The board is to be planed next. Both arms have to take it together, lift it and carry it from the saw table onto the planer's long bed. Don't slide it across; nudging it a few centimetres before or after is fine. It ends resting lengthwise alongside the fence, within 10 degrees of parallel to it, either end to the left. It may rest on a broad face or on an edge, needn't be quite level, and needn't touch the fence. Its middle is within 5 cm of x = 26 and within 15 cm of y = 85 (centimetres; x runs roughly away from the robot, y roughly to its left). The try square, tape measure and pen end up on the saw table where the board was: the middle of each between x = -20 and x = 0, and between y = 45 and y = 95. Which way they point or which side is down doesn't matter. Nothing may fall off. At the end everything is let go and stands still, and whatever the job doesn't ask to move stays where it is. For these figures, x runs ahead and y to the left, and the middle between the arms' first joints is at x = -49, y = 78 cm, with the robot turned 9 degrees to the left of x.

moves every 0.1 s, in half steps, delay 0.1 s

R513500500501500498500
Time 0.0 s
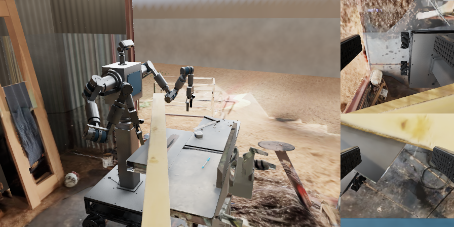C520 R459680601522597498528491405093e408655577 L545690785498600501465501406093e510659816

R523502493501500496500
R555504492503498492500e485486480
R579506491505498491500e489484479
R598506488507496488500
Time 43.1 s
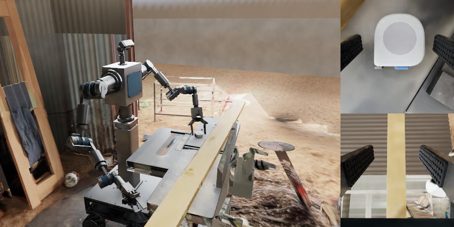C520 R475708480555500417501600501064e371680607 L558711694509590457402500479092e519648802

hold
L500500500500500500460
L500500500500500500460
L500500500500500500460
L498500499502500501460
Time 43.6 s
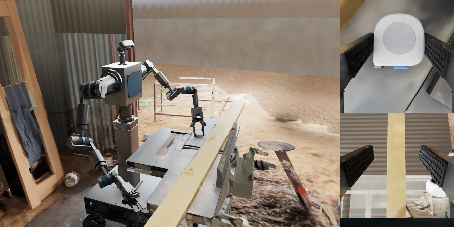C520 R475708480555500417501600501064e371680607 L558710694509590457402500479061e519648802

L500500500500500500460
L500500500500500500460
L502500501500500500460
L501490498
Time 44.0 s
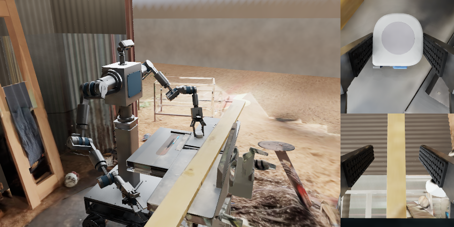C520 R475708480555500417501600501064e371680607 L558710694509590457402500479059e519648802

L500480500
L500458500
L501440498
L501432498
L500432500
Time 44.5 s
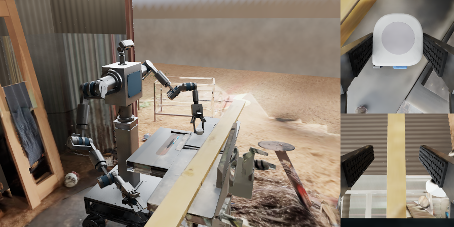C520 R475708480555500417501600501064e371680607 L558702695509590458402500479059e521644801

L501450498e507484485
L501468498e503492487
L498486499
hold
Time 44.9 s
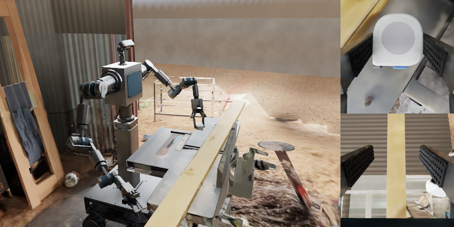C520 R475708480555500417501600501064e371680607 L558693695509590458402500479059e522641799

hold
hold
L488500499500502500490
L474500497500506500490
L444500497500512500490
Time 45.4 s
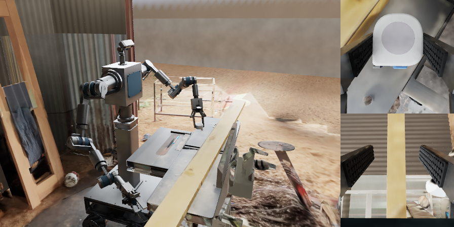C520 R475708480555500417501600501064e371680607 L557692694509590457402500480059e522641799

L420502495500516500490
L397504495500518500490
L384502495502522501490
L380502495502524501490
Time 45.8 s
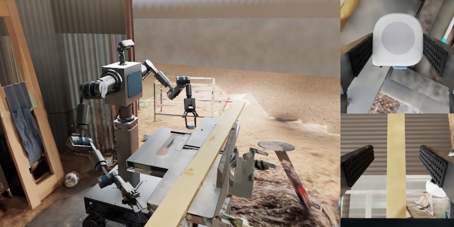C520 R475708480555500417501600501064e371680607 L538692693503590456400500492059e519646799

L379502492500522500490e466544476
L379502492500522500490e458552467
L378502493500524500490
L391508493500522500490
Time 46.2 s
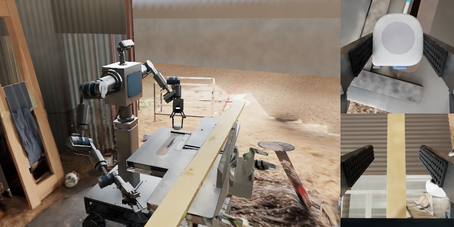C520 R475708480555500417501600501064e371680607 L513692692496590457400500509059e513653795

L404516493500518500490e455542473
L432534495500512500490e446554481
L452548496499508502490
L477558500
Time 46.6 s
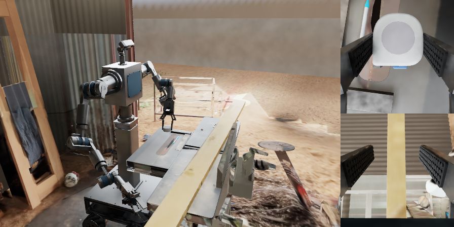C520 R475708480555500417501600501064e371680607 L496697690491590458402500521060e505661791

L493562502e455544513
L499548502e449542503
L497536500
L498520499
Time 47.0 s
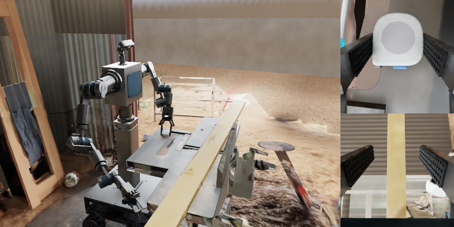C520 R475708480555500417501600501064e371680607 L494709691490590458402500522060e497669794

L500512500e475516493
L500506500500500500523e477514490
L498502499500500500523
L500500500500500500521
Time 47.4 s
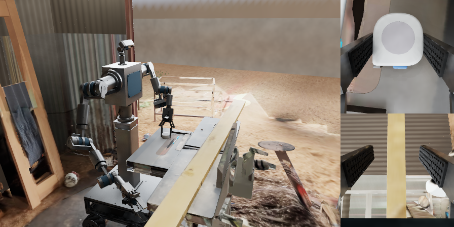C520 R475708480555500417501600501064e371680607 L494711691490590458402500522068e494671793

L500500500500500500505
hold
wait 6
L500488500
L500474500
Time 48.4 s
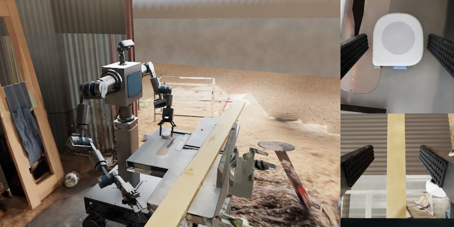C520 R475708480555500417501600501064e371680607 L494710690491590458402500522080e494671792

L500444500
L500420500e512474456
L501410498e518466451
L500410497
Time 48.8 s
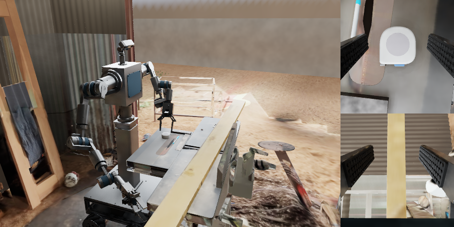C520 R475708480555500417501600501064e371680607 L494698690490590458402500522080e496667787

L498434499
L500458500
L500480500e518482496
L501494498e515488504
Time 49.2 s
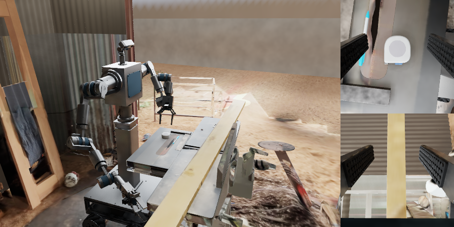C520 R475708480555500417501600501064e371680607 L494686690490590458402500522080e500661781

hold
hold
hold
hold
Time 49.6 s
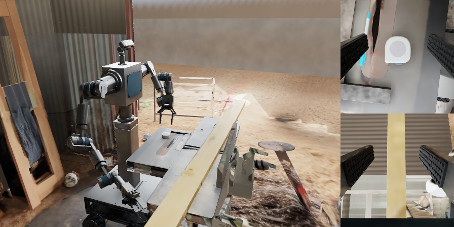C520 R475708480555500417501600501064e371680607 L494685690491590458402500522080e501660781

hold
hold
hold
hold
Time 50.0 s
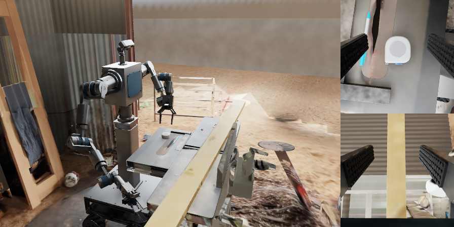C520 R475708480555500417501600501064e371680607 L494685690491590458402500522080e501660781

hold
hold
hold
hold
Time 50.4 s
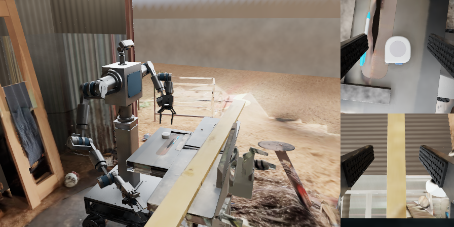C520 R475708480555500417501600501064e371680607 L494685690491590458402500522080e501660781

hold
hold
hold
hold
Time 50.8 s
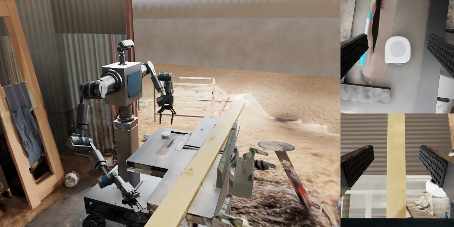C520 R475708480555500417501600501064e371680607 L494685690491590458402500522080e501660781

done
